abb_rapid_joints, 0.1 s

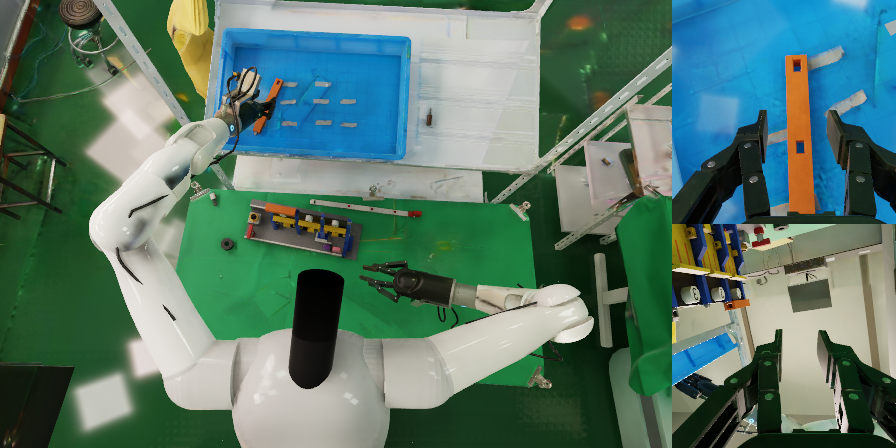R joints -70 22 15 73 33 -84 112, 246 -134 239, 27 92 -28, -93 32 18, 27. L joints -144 64 126 -62 77 28 -101, 742 152 347, 74 -25 -62, -39 -92 -9, 46. Camera 40 -42 1347, 30 -1 -95, -1 -100 1
T_ROB_R: MoveAbsJ [-70.0,21.7,15.0,73.2,33.2,-83.7,112.1], vmax, fine, tool0;
T_ROB_R: g_MoveTo 26.8;
T_ROB_L: MoveAbsJ [-143.7,63.7,126.0,-62.5,76.8,28.3,-101.2], vmax, fine, tool0;
T_ROB_L: g_MoveTo 45.8;

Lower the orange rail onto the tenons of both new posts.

T_ROB_R: g_MoveTo 27.3;
T_ROB_L: MoveAbsJ [-140.2,64.6,124.3,-58.8,75.1,28.2,-98.7], vmax, fine, tool0;
T_ROB_L: g_MoveTo 46.0;
